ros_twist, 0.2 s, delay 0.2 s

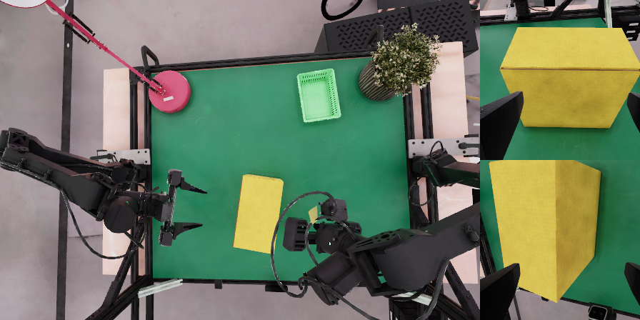R -133 -68 245, 9 48 -87, -14 -86 -49, 79. L -92 183 227, -15 -88 -44, -99 16 0, 77. Camera 0 1 854, 4 12 -99, -2 -99 -12

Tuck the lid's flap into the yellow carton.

right_twist: {linear: {x: 0.001, y: -0.001, z: 0.002}, angular: {x: 0.00, y: 0.00, z: 0.00}}
right_gripper: {position: 0.079}
left_twist: {linear: {x: 0.000, y: 0.000, z: 0.000}, angular: {x: 0.00, y: 0.00, z: 0.00}}
left_gripper: {position: 0.078}
